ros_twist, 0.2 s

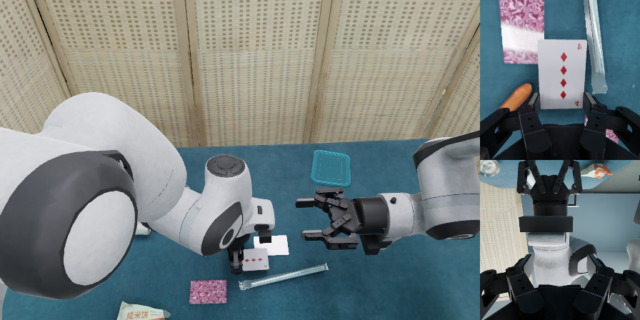R 458 -110 224, -7 100 0, -100 -7 0, 68. L 471 29 37, 1 -5 -100, -100 -9 0, 53. Camera 17 1 835, 70 3 -71, 3 -100 -1

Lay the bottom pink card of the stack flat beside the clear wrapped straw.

right_twist: {linear: {x: 0.000, y: 0.000, z: 0.000}, angular: {x: 0.00, y: 0.00, z: 0.00}}
right_gripper: {position: 0.068}
left_twist: {linear: {x: 0.001, y: -0.013, z: 0.093}, angular: {x: -0.71, y: -0.05, z: 0.01}}
left_gripper: {position: 0.042}
